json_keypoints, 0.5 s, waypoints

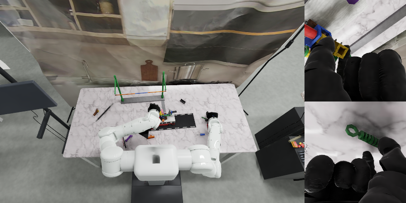R 458 -469 26, 20 34 -92, -83 56 3, 26, tips 2 -144 197, -7 -166 188, -12 -132 120, 20 -127 119, 24 -145 107. L 439 -8 184, 3 -19 -98, 99 15 0, 16, tips -7 144 206, -4 163 190, -15 134 118, 3 130 110, 11 131 104. Camera -185 2 1382, 52 1 -85, -2 -100 -2
{"right": {"points": [434.4, -510.1, 136.0, 477.3, -481.7, 25.1, 438.9, -455.7, 26.6], "thumb": [1.8, -144.0, 197.5], "index": [-7.4, -165.9, 188.0], "middle": [-11.7, -132.1, 120.2], "ring": [20.0, -127.1, 119.3], "little": [24.1, -144.6, 107.2]}, "left": {"points": [435.6, 15.3, 301.7, 456.6, -5.3, 184.0, 421.0, -10.8, 184.2], "thumb": [-7.4, 143.8, 206.0], "index": [-3.6, 162.8, 190.3], "middle": [-14.8, 134.4, 118.0], "ring": [3.4, 130.2, 109.6], "little": [11.1, 131.3, 104.3]}}

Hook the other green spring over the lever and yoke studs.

{"right": {"points": [433.4, -509.6, 123.0, 472.0, -477.5, 12.7, 443.3, -458.2, 13.7], "thumb": [5.4, -147.8, 195.1], "index": [-5.5, -161.9, 185.6], "ring": [20.0, -127.1, 119.4]}, "left": {"points": [435.8, 15.5, 302.1, 454.1, -5.7, 184.4, 424.0, -10.4, 184.5], "thumb": [-7.7, 144.3, 205.8], "index": [-3.7, 162.9, 190.4], "ring": [3.3, 130.2, 109.5]}}
